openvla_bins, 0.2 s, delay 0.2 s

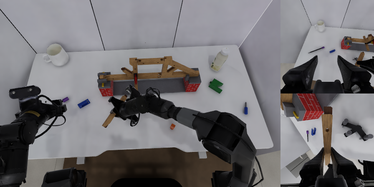R -108 82 767, -61 24 76, 69 64 36, 18. L -312 37 618, -11 -27 96, 98 -16 7, 59. Camera 834, -2 -44 -90

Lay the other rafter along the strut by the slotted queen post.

116 107 124 152 119 139 0 128 128 128 128 128 128 153
